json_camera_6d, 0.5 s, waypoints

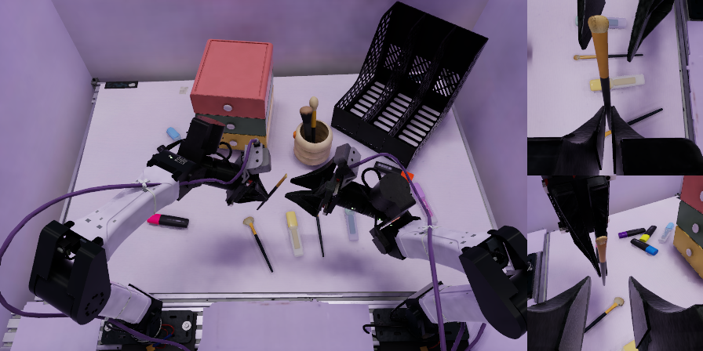R 64 25 844, -94 -33 7, 29 -73 62, 39. L 3 43 874, 89 24 38, 1 83 -56, 5. Camera 942, -3 -53 -85
{"right": {"position": [0.064, 0.025, 0.844], "rotation": [0.153, -0.601, -0.784, 0.294, -0.730, 0.617], "gripper": 0.039}, "left": {"position": [0.003, 0.043, 0.874], "rotation": [0.450, -0.505, -0.736, 0.015, 0.829, -0.559], "gripper": 0.005}}

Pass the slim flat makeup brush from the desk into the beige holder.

{"right": {"position": [0.062, 0.024, 0.845], "rotation": [0.150, -0.607, -0.781, 0.300, -0.724, 0.620], "gripper": 0.039}, "left": {"position": [0.007, 0.030, 0.872], "rotation": [0.415, -0.491, -0.766, 0.015, 0.845, -0.534], "gripper": 0.000}}
